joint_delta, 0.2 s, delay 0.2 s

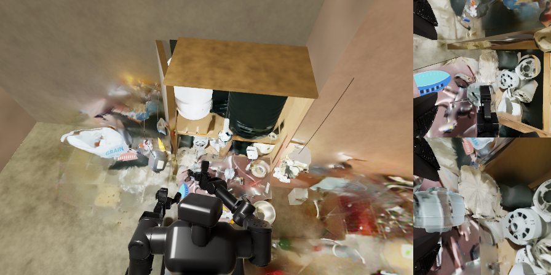R joints -37 -2 56 -54 -67 15 -26, 569 82 69, 66 32 -68, 13 -94 -32, 81. L joints 33 10 2 -138 8 45 -4, 368 223 174, 79 -12 -59, -14 -99 1, 82. Camera -132 -21 1547, 56 2 -83, 4 -100 1

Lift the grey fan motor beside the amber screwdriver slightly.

R445513604582410439522501
